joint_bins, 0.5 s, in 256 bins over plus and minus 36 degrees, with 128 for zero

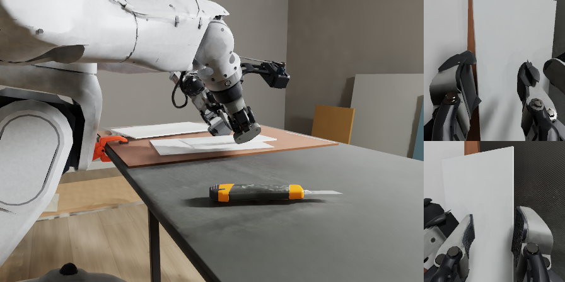R joints -97 -66 67 -117 -46 32 45, 345 -101 68, 54 36 -76, -6 -89 -46, 39. L joints 87 -85 -53 -103 59 31 -47, 346 -23 65, 47 -42 -77, -5 -89 45, 39. Camera -36 -768 189, 41 90 -18, 91 -41 -1

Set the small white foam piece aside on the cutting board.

97 135 158 126 143 115 108 76 114 110 144 162 131 117 136 76
